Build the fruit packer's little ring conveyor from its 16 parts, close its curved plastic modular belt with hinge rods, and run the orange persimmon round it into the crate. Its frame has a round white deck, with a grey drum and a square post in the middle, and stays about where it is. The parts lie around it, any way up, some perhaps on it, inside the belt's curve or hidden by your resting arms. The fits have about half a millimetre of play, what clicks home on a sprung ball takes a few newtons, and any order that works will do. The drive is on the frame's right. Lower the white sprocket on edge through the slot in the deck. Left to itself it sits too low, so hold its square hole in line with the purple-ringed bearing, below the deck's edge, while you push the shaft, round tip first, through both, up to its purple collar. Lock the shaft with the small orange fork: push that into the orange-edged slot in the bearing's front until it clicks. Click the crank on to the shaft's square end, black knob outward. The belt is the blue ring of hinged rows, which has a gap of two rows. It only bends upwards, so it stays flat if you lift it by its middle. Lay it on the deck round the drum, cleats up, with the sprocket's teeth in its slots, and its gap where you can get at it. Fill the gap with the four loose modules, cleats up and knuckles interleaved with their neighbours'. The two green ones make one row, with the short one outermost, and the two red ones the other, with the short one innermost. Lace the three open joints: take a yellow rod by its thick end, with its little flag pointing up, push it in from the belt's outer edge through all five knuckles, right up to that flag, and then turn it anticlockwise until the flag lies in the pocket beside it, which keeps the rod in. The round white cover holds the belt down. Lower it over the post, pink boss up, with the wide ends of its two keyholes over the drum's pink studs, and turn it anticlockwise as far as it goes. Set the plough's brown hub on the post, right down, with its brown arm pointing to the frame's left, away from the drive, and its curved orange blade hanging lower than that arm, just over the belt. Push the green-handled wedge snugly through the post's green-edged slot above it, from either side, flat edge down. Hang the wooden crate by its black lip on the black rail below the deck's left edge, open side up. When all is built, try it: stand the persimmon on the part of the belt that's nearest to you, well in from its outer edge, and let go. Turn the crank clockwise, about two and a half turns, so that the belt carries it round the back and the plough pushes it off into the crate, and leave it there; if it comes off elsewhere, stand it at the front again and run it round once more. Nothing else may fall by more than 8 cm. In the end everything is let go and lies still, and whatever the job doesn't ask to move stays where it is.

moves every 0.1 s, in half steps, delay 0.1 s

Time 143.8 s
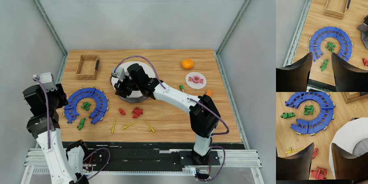C560 R464691366415546527531503595040 L406670349481549585597500522043

R419514508516512523500 L495498499
R408522505517512525500 L495498499
R428518507514512520500 L496498500
R434528502512510521494 L496498500
R444534503511512523494 L496498500
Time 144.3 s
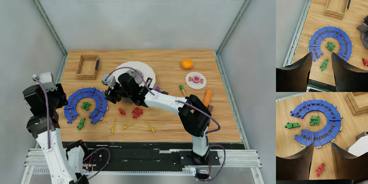C560 R452697361412537528530501595038 L406670349481549585597499523043

R439548499513512527495 L497498499
R451542503509512520500 L496498498
R455544498509510520500 L497498499
R462538502509510523500
R463546503510510524500
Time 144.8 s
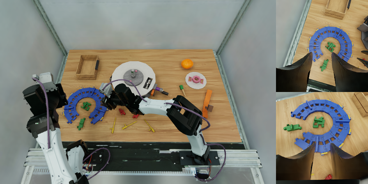C560 R445708359409530529531500595034 L406670349480549585597499523043

R468546500507510519500
R471542498506510518500
R473524502507510519500
R474516503508510521500
R477518504506510518500
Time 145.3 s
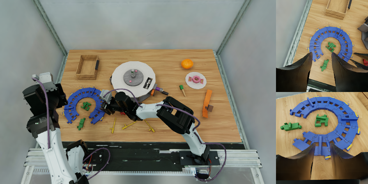C560 R441718356408525530531501595034 L406670349479549585597500524043

R483520503505510513500
R484514505505510513500
R486512504504508511500
R487514505503508512500
R489518504502508511500
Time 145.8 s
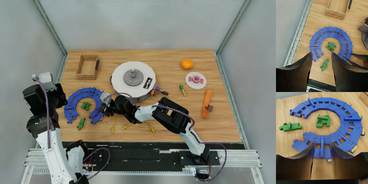C560 R440722355407521530531500595034 L406670349479549585597500524043

R488518503502508511500
R489514502502508508500
R490506503502508508500
R493502504502510508500
R495502507502510508500
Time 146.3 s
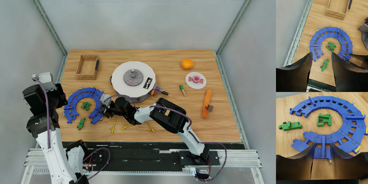C560 R439724355407520530530501595034 L406670349479549585597500524043

R495502507501510506500
R494504506501508506500
R494504506501508506500
R494504506501508506500
R494504506501508506500
R494504506501508506500
R495504507501510506500
R494504506500508504500
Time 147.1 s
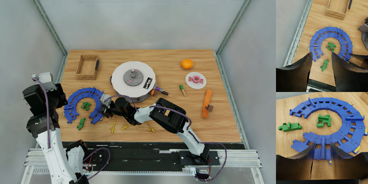C560 R439724355407519531532500595034 L406670349479549585597500524043

R496500505500506504500
R499496505
R499494505
R499498505
R499498505
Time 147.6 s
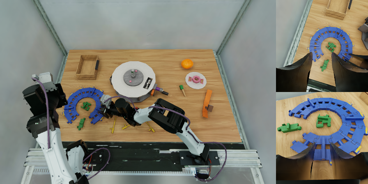C560 R438724355407518532533501595034 L406670349479549585597500524043

R500500504
R500500504
R500500504
R500500504
R500500504
R500502504
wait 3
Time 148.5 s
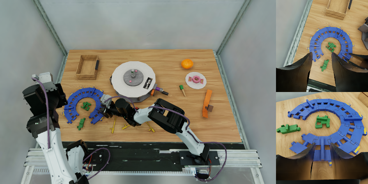C560 R438724356407517533534501594034 L406670349479549585597500524043

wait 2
R494504501
R490508503
R481512507
R471506510
R466494513
R468490512
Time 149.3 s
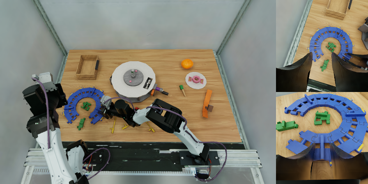C560 R436728356408518534534501594034 L406670349479549585597500524043

R471494510
R473496509
R476498507
R478500506
R480504505
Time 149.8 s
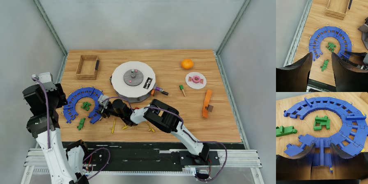C560 R433728358407516534534501594034 L406670349479549585597500524043

R481504504
R488504503
R492504502
R494504501
R494504501
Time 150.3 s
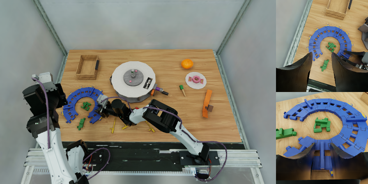C560 R432728358407515534534501594034 L406669349479549585597500524043

R494506501
R494504501
R494506501
R494506501
R494504501
R494506501
R494504501
R494506501
R494504501
R494504501
R494506501
R494506501
R494506501
R494504501
R494504501
R494504501
R496506500
R496506500
R496506500
R496504500
R496504500
R496506500
R496506500
R496506500
R496504500
R496504500
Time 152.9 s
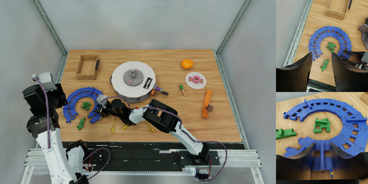C560 R431728359407515534534501594034 L406669349479549585597500524043

R497504499
R497504499
R497506499
R497504499
R499504498
R499506498
R499506498
R499506498
R499504498
R499502498499500498466
R499500498499500498466
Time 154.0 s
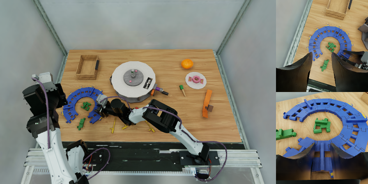C560 R431728359407515534535501594022 L406669349479549585597500524043

R499500498499500498479
R499500498499498498494
R499500498499498498494
R499500498499498498494
R499492498
R499486498
R499470498
R499454498
R501426497
R501396497
